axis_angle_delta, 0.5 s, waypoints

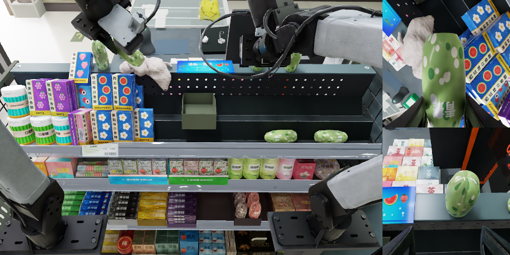R 341 -174 220, 79 -5 -61, -5 -100 3, 57. L 305 144 273, 34 -16 -92, -68 63 -37, 34. Camera -232 2 566, 69 -2 -72, -2 -100 1

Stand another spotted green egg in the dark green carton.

right position: 1.1 -1.5 1.7; rotation: 0.27 -0.86 0.43 3.5; gripper: 5.6
left position: 0.0 0.0 0.0; rotation: -0.42 -0.90 0.03 0.1; gripper: 2.9
